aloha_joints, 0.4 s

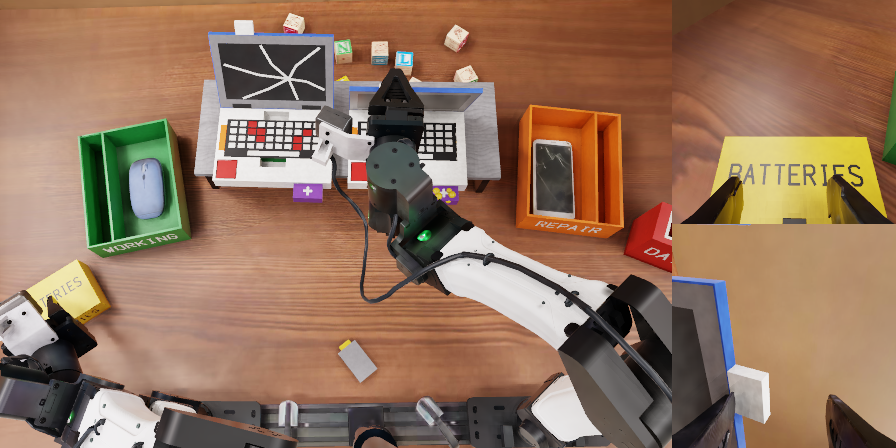R joints 41 94 50 36 44 -85, 418 -45 258, 99 -6 -10, 10 -1 100, 45. L joints 74 51 5 14 34 22, 160 467 98, 73 52 -43, 56 -83 -5, 44. Camera 24 27 902, 31 1 -95, -2 -100 -2
[1.293, 0.893, 0.081, 0.246, 0.593, 0.382, 0.47, 0.718, 1.634, 0.879, 0.621, 0.773, -1.482, 0.48]

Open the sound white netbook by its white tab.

[1.293, 0.893, 0.081, 0.246, 0.593, 0.382, 0.48, 0.628, 1.755, 1.048, 0.583, 0.659, -1.502, 0.47]
